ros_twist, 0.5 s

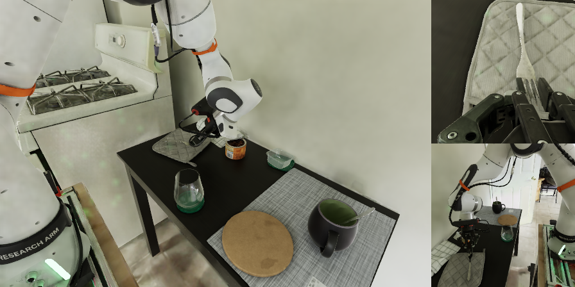R 519 184 59, -31 59 -74, 89 45 -1, 22. Camera 94 -430 518, 56 63 -53, 75 -66 1

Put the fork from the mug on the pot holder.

twist: {linear: {x: -0.001, y: 0.005, z: -0.032}, angular: {x: 0.01, y: 0.01, z: -0.01}}
gripper: {position: 0.000}
